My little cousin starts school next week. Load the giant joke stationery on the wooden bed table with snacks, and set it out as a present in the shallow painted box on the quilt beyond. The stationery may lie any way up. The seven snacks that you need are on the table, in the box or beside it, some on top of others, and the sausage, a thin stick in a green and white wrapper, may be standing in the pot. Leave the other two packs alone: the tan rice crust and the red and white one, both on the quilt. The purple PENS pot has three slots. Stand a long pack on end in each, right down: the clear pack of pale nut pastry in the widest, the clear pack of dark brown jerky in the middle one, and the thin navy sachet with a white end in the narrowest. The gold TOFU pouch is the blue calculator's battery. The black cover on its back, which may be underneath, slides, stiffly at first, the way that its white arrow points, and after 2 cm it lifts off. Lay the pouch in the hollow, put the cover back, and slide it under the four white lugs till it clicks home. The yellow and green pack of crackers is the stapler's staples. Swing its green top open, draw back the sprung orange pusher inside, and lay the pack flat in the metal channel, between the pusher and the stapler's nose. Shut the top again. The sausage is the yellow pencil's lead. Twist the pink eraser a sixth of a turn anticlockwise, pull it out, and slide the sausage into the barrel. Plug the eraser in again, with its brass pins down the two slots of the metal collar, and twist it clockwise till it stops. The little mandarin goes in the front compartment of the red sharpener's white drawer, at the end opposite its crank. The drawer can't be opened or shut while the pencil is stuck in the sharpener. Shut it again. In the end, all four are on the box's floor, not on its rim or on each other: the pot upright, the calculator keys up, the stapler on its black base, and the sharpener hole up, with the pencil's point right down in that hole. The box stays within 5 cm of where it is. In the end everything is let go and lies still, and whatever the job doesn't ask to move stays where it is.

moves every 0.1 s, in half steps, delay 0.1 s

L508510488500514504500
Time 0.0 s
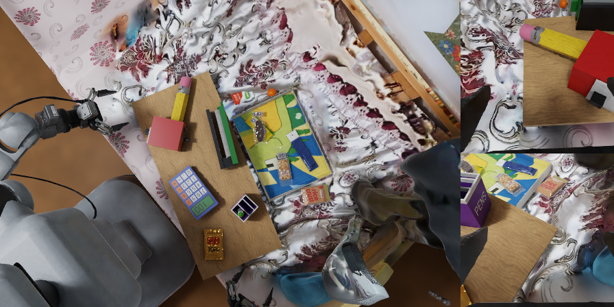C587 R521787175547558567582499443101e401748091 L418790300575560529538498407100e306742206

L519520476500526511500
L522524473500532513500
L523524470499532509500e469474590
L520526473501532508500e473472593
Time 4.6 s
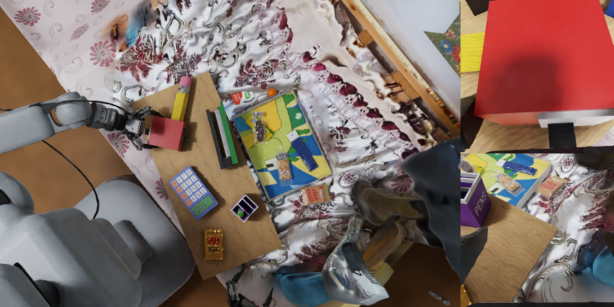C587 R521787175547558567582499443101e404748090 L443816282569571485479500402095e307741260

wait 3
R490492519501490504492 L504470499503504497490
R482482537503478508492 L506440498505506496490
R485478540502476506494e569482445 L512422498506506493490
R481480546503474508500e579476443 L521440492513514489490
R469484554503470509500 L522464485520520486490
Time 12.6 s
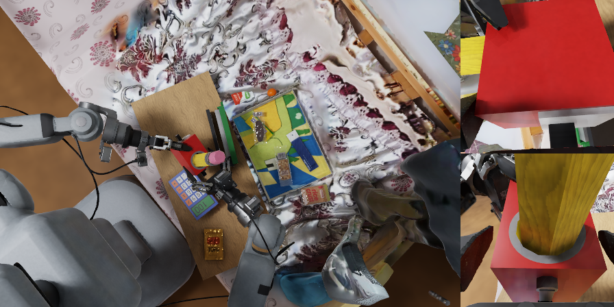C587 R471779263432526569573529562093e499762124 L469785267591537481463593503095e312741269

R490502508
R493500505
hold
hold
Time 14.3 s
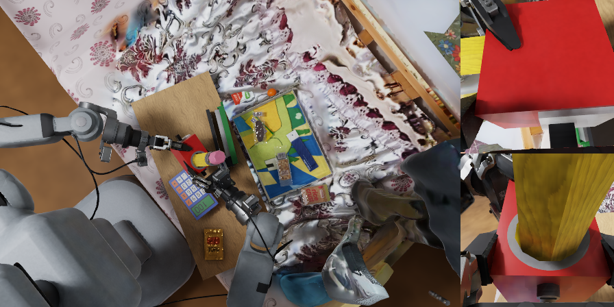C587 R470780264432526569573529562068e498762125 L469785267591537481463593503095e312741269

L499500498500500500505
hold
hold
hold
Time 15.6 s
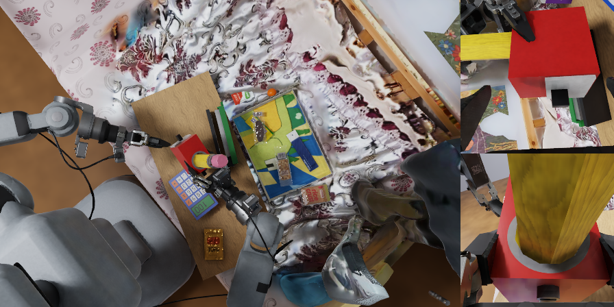C587 R470782265432528568574528562068e499762126 L454777269591536481464593503100e301725263

R459520539504486482490e518500549 L447498518500498506500e474452471
R463520537506486481490 L444504521501500508500e479446478
R461526540504484477490 L431512526502500512500
R461522538503484480490 L435514531502496510500
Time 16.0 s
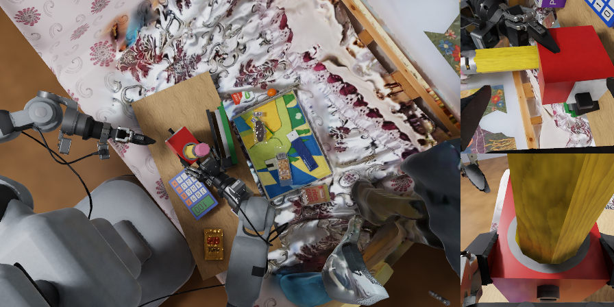C587 R462788271431537562571516569068e501763135 L443775272590538480462592504100e296717256

R461522540506484481490 L461514523501496508500e492452501
R460526541505482479490 L485512512e500450530
R460522536502484482490 L492514501
R474522527502488489490 L494512500
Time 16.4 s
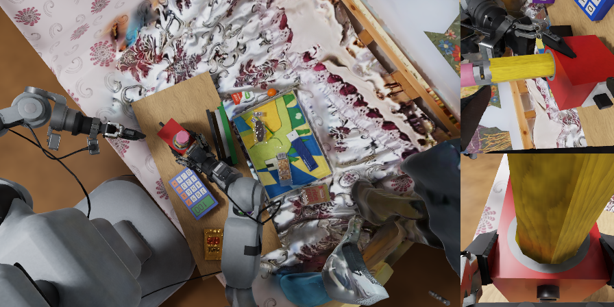C587 R454795279430547555564504577068e503763147 L437775275589541482459591504100e294709255

R485526518504492492490 L495508504e504474522
R492528512502496495490 L497508503e506468528
R493516509 L494512500
R495512508 L494510500
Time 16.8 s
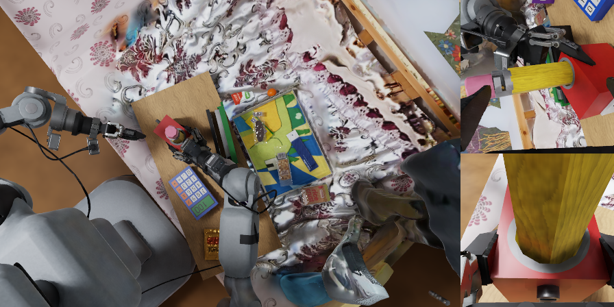C587 R451801282431550552560500580068e503763152 L437775275589542482458591504100e295705258

R496512506 L494508502
R496512501 L495508504e506476521
R496510501 L495510504e507472525
R497508503 L494514500
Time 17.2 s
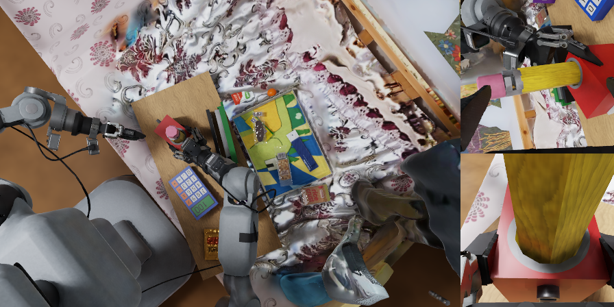C587 R451804282431550552560500580068e502764153 L437775275589541482459591504100e295703259

R495508504 L495512504
R495506504 L495510504
R496504501 L495510504
R496504501 L496510506e504488511
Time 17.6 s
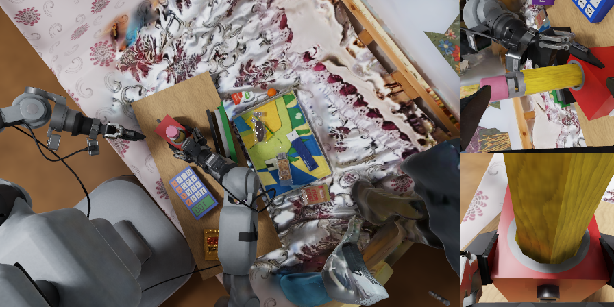C587 R451805283430549552560499580068e502764153 L437775274589541482458591504100e296701261

R496504501e491508505 L496510506e504488511
R498504501 L493510505
R498504501 L493510505
R497504499 L495510504
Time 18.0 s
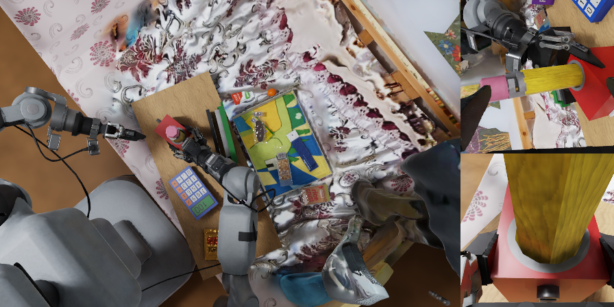C587 R451805283430549552560499580068e501765153 L437775274589541482458591504100e296700262

R497504499 L495510504
R497504499 L495510504
R497504499 L495510504
R497504499 L495510504
R497504499 L495508504
R497504499 L496506501
R497504499
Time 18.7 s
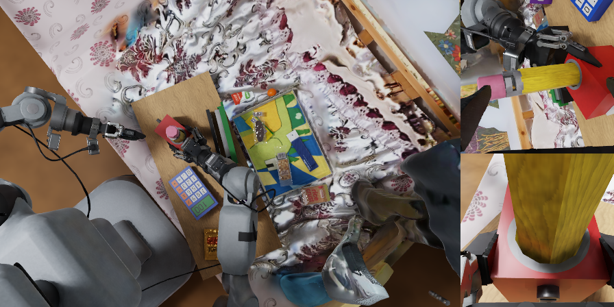C587 R451805283430549552560499580068e501765153 L437776275589542482458591504100e296700262

R497504499
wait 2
R497502499499498498514
R497502499499498498514
R500502500498498501512
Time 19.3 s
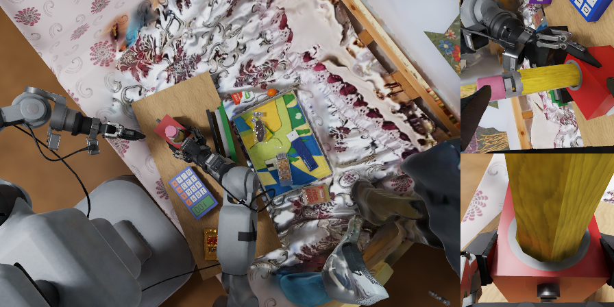C587 R451805283430549552559499580073e501765153 L437776275589542482458590504100e296700262

R505498502500500500505
R507498502
R504498500
R504498500
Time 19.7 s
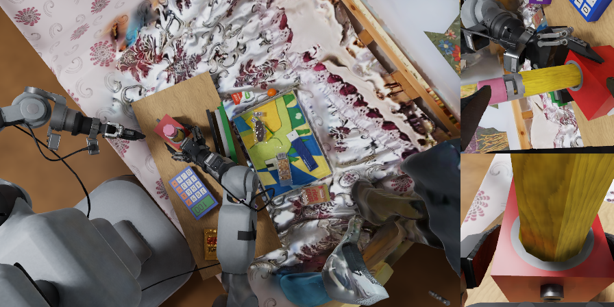C587 R450805283430549551559500581081e501765154 L437776275589542482458590504100e296700262

R506498500
R506500500
R506500500
R506500500
R506500500
R506500500
R506500500
R504498500
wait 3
R522484485
R544470469
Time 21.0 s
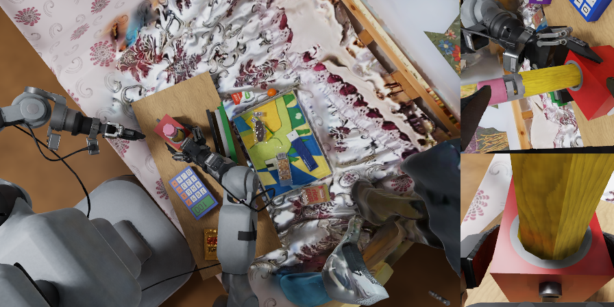C587 R451805282430550551559500581081e501764153 L437776275589542482457590504100e296700262

R549468471
R543466471
R543462465
R544468469
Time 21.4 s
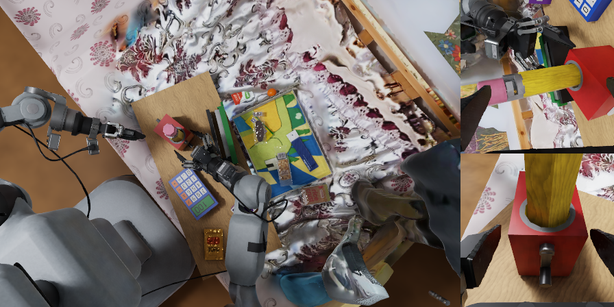C587 R460799275430550551559500581081e505761147 L437776275589542482457590504100e296700262

R533452479508500510500
R524434483514498520500
R522430490518500525500
R517430494522500530500
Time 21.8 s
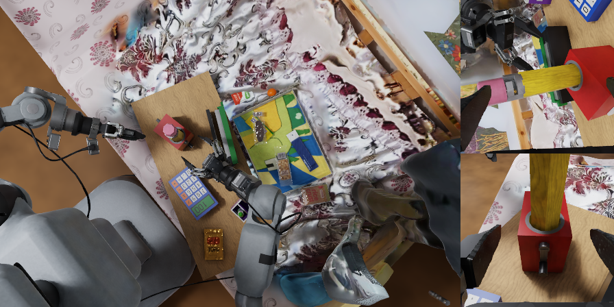C587 R466786271425539554558499581081e507759142 L437776275589542482457590504100e296700262

R507462495513500519500
R504496500
hold
hold
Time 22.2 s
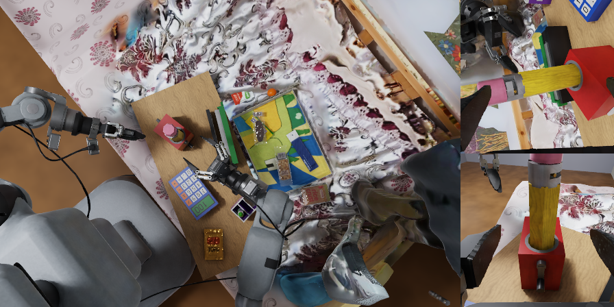C587 R468780270422527556558499581081e505760142 L437776275589542482457590504100e296700262

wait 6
R478508517501492502479
R462516531501486502479
R469512526501488502485
R479510518498496501495
